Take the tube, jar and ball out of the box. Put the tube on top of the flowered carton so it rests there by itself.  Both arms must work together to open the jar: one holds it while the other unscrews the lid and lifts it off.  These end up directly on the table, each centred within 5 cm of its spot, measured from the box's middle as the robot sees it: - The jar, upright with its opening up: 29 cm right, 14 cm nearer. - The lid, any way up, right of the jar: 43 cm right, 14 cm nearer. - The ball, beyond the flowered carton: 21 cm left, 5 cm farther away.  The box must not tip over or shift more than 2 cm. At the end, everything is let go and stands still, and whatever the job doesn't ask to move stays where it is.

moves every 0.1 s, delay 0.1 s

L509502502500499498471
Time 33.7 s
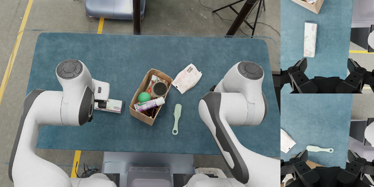C570 R576718311499600494498494400085e576628198 L453715314498600498495498400085e450628197

L518504504500499497471
L532507508501498494471
L544510511501496492485
L547512512500496491500
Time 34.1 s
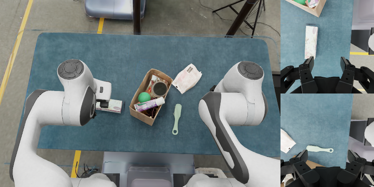C570 R576718311499600494498494400085e576628198 L457714315501600499495499400056e449628198

L549515513499495491500
L549517514499495491500
L549517515499495491500
L551517515499495491500
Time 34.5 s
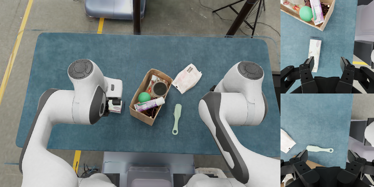C570 R576718311499600494498494400085e576628198 L470717318510600501498501400056e448627202

L552516515499495491500
L551515515499495491500
L551515515499495490500
L552515516498495490500
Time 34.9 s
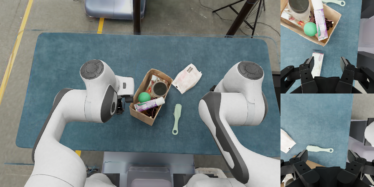C570 R576718311499600494498494400085e576628198 L484720321519598502501502400056e448624208

L551516516498494490500
L550520516498494490500
L549525516499494490500
L542525514499495491500
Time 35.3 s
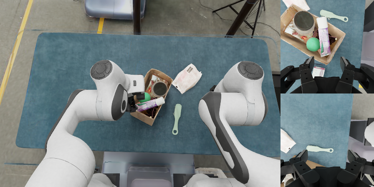C570 R576718311499600494498494400085e576628198 L498724324529596503505502400056e448622215

L535527511499496492500
L528526509499497493500
L523524509499498494500
L519522508499498495500
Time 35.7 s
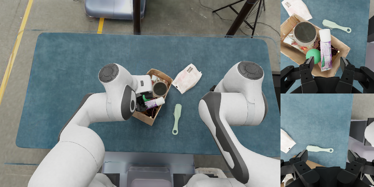C570 R576718311499600494498494400085e576628198 L509731327537593504510501401056e450621224

L515518507500499496500
L513516506500499497500
L511514505500500497500
L511513505500500497500
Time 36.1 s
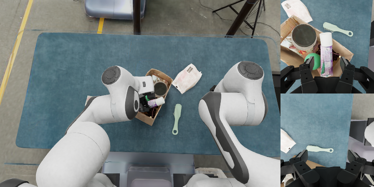C570 R576718311499600494498494400085e576628198 L511735328539592505512500401056e451620229

L510513505500500497500
L510513505500499497500
L509513505
L507511504
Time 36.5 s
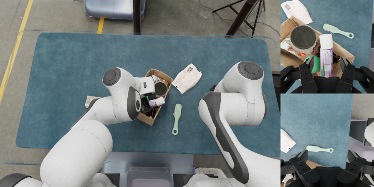C570 R576718311499600494498494400085e576628198 L513737328541591505512500401056e452620231

L506508504
L505506504
L505504504
L504504504
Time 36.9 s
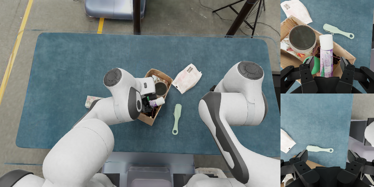C570 R576718311499600494498494400085e576628198 L514738328541591505513500401056e453620232

L504505504
L504505503
L503504502
L502503501
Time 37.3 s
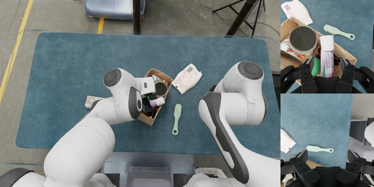C570 R576718311499600494498494400085e576628198 L514739329542591505513500401056e453620233

hold
hold
L499498500
L499498499
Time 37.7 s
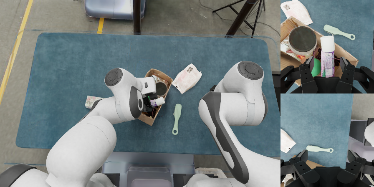C570 R576718311499600494498494400085e576628198 L515740329542591505512500401056e454620235

L499498499
L499498499
L499498499
L499498499
L499498499
L499498499
L499498499
L499498499
L499498499
L499498499
L499498499
L499499499
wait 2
L499500498
L499501498
L496503498
L493505497500499499500
L491507496500498499500
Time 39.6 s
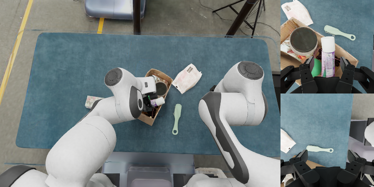C570 R576718311499600494498494400085e576628198 L515739329542591505513500401056e454620234

L489509495
L491507496
L494504498
L501510500
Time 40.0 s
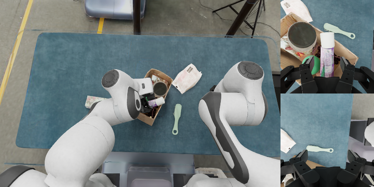C570 R576718311499600494498494400085e576628198 L513742328543590505514499401056e453620235

L506517501
L508522501
L510527501
L511528502
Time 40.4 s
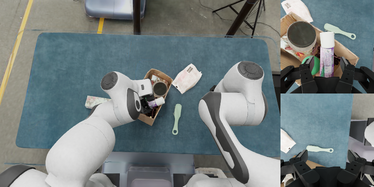C570 R576718311499600494498494400085e576628198 L513743328544590506515500401056e454620235

L511528504
L509523504
L508517505
L507512506
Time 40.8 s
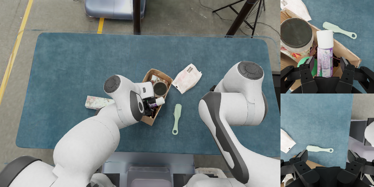C570 R576718311499600494498494400085e576628198 L514748327543590506515500401056e455620239

L507509507
L507508507
L507508507
L507508506500500501460
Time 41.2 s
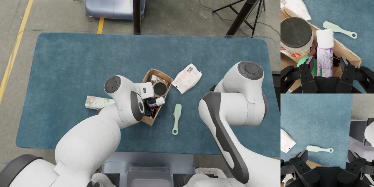C570 R576718311499600494498494400085e576628198 L515748328543590506515500401056e456621240

L505508505500500501460
L503505503500500500460
L501502501500500500460
L500501499499500500467
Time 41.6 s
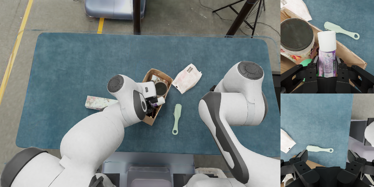C570 R576718311499600494498494400085e576628198 L516750329543590506514500401031e458621243

L499501499499500500469
L499501499499500500470
L499501499499500500470
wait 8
L501492499
L503484500
L505472500
L506461500
